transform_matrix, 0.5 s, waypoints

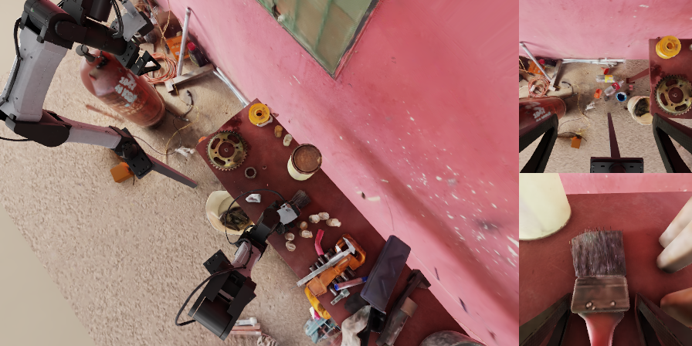R 331 -260 14, 79 -6 -61, -7 -100 1, 63. L 272 356 311, 48 1 -88, 2 -100 0, 98. Camera 225 -215 946, 12 14 -98, 77 -64 0
right matrix: 0.605 -0.068 0.793 0.331 -0.029 -0.998 -0.063 -0.260 0.796 0.015 -0.605 0.014; gripper: 0.063
left matrix: 0.877 0.018 0.480 0.272 0.013 -1.000 0.012 0.356 0.480 -0.004 -0.877 0.311; gripper: 0.098

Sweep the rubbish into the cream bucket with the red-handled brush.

right matrix: 0.589 -0.056 0.806 0.347 -0.027 -0.998 -0.050 -0.256 0.808 0.007 -0.589 0.018
